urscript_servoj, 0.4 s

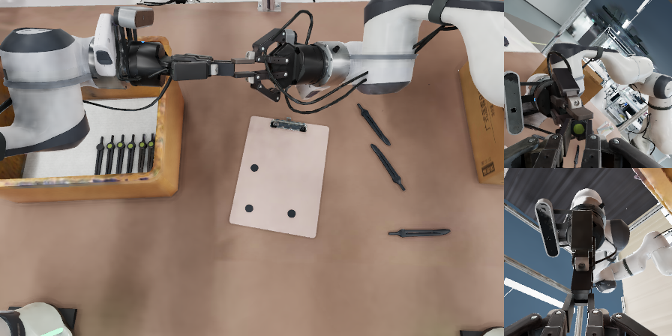R joints 9 51 27 -87 95 88 -7, 493 42 353, -36 83 43, -71 5 -70, 20. L joints -22 11 -4 -124 -104 113 91, 494 64 353, 1 -100 -9, -70 -7 71, 20. Camera 134 -24 853, 33 7 -94, 4 -100 -6
servoj([0.1525, 0.8957, 0.4629, -1.5141, 1.6656, 1.5401, -0.1227]) # right
rq_move(198) # right
servoj([-0.3852, 0.1972, -0.0672, -2.1562, -1.8209, 1.9792, 1.5879]) # left
rq_move(197) # left

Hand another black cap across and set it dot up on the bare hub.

servoj([0.1548, 0.9005, 0.4609, -1.5053, 1.6607, 1.5357, -0.1161]) # right
rq_move(145) # right
servoj([-0.3853, 0.1954, -0.0672, -2.1561, -1.8203, 1.9797, 1.5859]) # left
rq_move(254) # left
